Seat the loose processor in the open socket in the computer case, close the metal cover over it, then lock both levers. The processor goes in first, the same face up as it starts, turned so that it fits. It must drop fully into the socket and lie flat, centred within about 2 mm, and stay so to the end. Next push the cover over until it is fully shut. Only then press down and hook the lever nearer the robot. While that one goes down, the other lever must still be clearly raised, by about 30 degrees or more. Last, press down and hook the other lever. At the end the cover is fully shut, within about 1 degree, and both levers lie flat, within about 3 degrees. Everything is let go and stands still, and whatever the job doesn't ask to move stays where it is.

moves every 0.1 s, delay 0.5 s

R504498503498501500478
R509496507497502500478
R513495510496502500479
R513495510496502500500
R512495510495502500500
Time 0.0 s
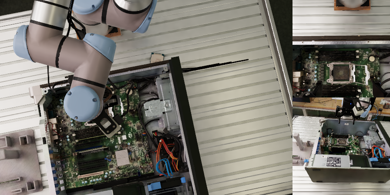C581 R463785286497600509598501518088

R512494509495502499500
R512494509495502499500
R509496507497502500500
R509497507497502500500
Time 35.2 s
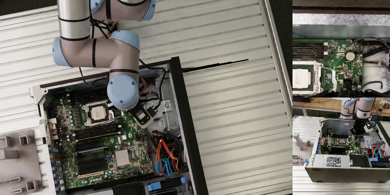C581 R486815290500600499598500520000

R490491497
R489492497
R489493498
R491494498
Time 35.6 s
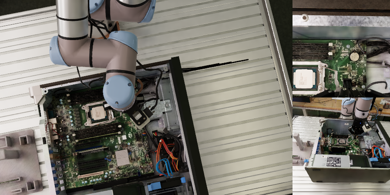C581 R483814290500600500598500520000

R492496498
R492497498
R492498499
R492498499
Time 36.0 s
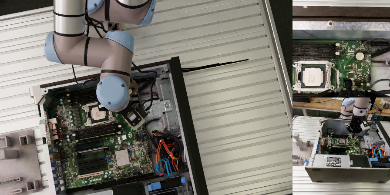C581 R479811289500600500598500520000

R495499499
R495499499
R496499499
R494499499
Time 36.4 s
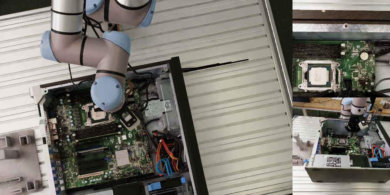C581 R476809288500600500598500520000

R495499499
R495500499
R496500499
R497500499
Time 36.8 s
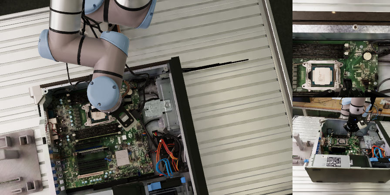C581 R474809288500600500598500520000

R498500499
R496495499
R494491499
R495492499
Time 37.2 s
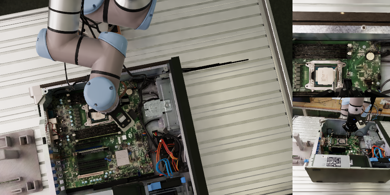C581 R472809288500600500598500520000

R498496500
R500499500
hold
hold
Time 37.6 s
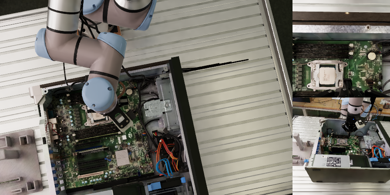C581 R471808287500600500598500520000

hold
R483502497504500502500
R444507492512500504500
R408511493519500505500
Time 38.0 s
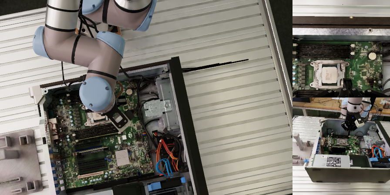C581 R470806287500600500598500520000

R413510498518500502500
R454506502510500501500
R488502501
hold
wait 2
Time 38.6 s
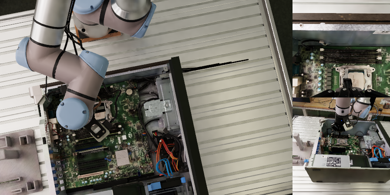C581 R453808285496599512598501520000

R499501506
R498501512
R501500515
R504499514
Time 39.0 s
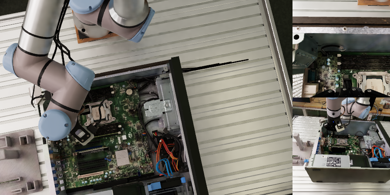C581 R442809285496598520598500520000

R510498510
R514498507
R515499505
R516500505
R516500504
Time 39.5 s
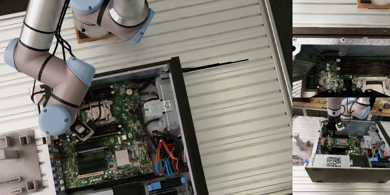C581 R442810289496598520598500520000

R516500503
R515501504
R516502505
R516502505
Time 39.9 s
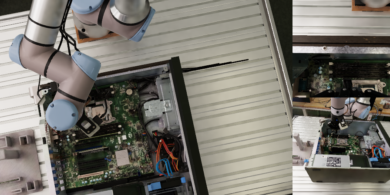C581 R446809292495598520598500520000

R515505504
R514507504
R512508503
R511509503
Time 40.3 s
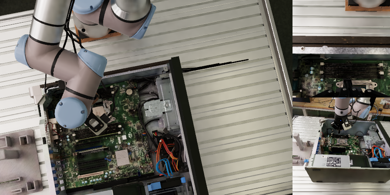C581 R452809293495598520598500520000

R511511503
R510514504
R508514504
R506515503
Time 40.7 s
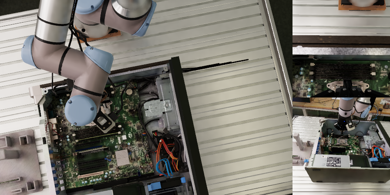C581 R457811294495598520598500520000

R506515503
R505515503
R504514502
R502510501
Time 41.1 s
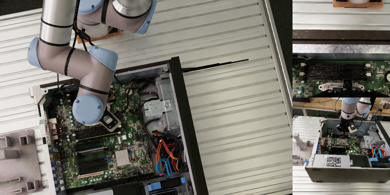C581 R461815295495598520598500520000

R501507501
R500504501
R500504501
R500502501
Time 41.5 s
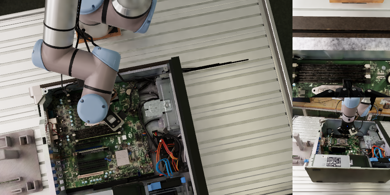C581 R462820296495598520598500520000

R501501500
R500496499
R500491499
R496481492
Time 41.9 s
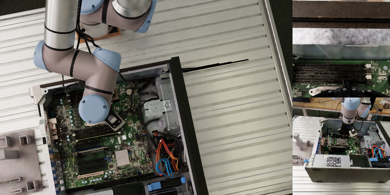C581 R463823296495598520598500520000

R494475486
R491471479
R490472478
R491476480
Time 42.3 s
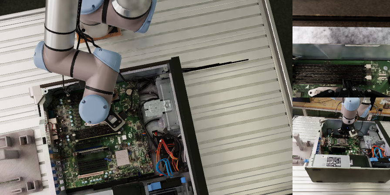C581 R463822296496598521598500520000

R492481485
R496490492
R498496496
hold
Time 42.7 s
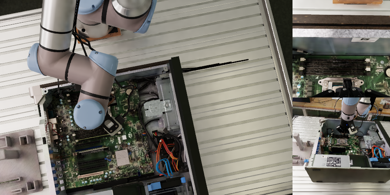C581 R461814291496598521598500520000

hold
hold
hold
R499501494499500499500
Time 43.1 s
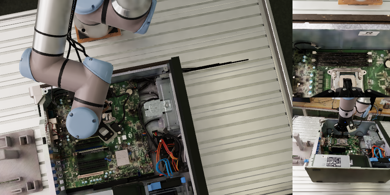C581 R458808286496598520598500520000

R498503488498500499500
R498505484497500499500
R499505484
R499503490
R500503489
R500504488
R501505485
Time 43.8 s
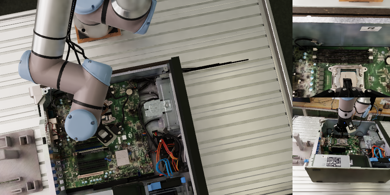C581 R458808284496598519598500520000

R500508489
R499511491
R495514495
R493514498
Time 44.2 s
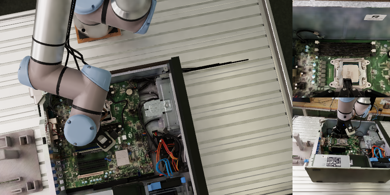C581 R458810279496598518598500520000

R491514501
R492514502
R491514503
R491514503
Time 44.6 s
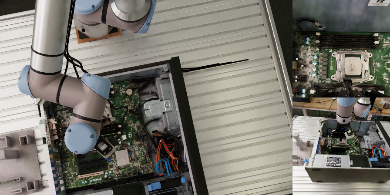C581 R457812275496598518598500520000

R492513503
R495511502
R497508502
R498506502
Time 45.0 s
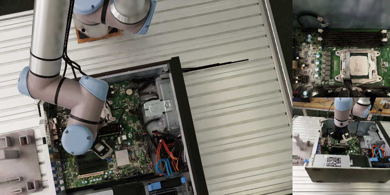C581 R454818275497598517598500520000

R499504502
R500504502
R500502501
hold
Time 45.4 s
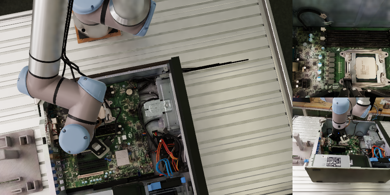C581 R452822275496598517598500520000

R500496501
R501491500
R504483497
R507478493
